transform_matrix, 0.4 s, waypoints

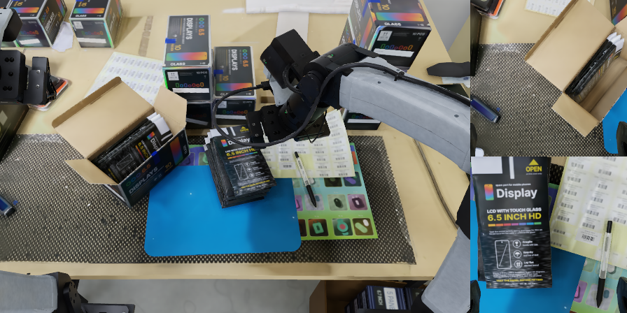R 320 -56 152, 27 21 -94, 32 -94 -12, 98. L 273 358 313, 48 2 -88, 2 -100 -1, 98. Camera -129 24 731, 57 0 -82, 2 -100 1
right matrix: 0.908 0.324 0.267 0.320 0.274 -0.939 0.208 -0.056 0.318 -0.116 -0.941 0.152; gripper: 0.098
left matrix: 0.877 0.025 0.481 0.273 0.017 -1.000 0.020 0.358 0.481 -0.009 -0.877 0.313; gripper: 0.098

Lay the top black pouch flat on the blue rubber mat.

right matrix: 0.918 0.336 0.212 0.344 0.293 -0.933 0.211 0.008 0.269 -0.131 -0.954 0.103
